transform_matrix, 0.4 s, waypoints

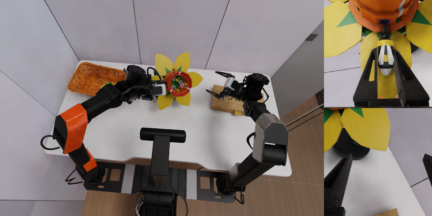R 400 -204 215, 52 83 -20, 81 -40 43, 88. L 350 47 233, 65 -50 -57, -70 -13 -70, 19. Camera -106 -4 889, 46 2 -89, 8 -100 1
right matrix: -0.274 0.809 0.520 0.400 0.385 -0.403 0.830 -0.204 0.881 0.428 -0.201 0.215; gripper: 0.088
left matrix: -0.276 -0.704 0.654 0.350 -0.857 -0.127 -0.499 0.047 0.434 -0.698 -0.569 0.233; gripper: 0.019

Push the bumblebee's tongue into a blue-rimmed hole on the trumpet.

right matrix: -0.275 0.809 0.519 0.400 0.384 -0.403 0.831 -0.204 0.882 0.428 -0.199 0.215; gripper: 0.089
left matrix: -0.270 -0.700 0.661 0.353 -0.859 -0.136 -0.494 0.037 0.436 -0.701 -0.564 0.232; gripper: 0.005
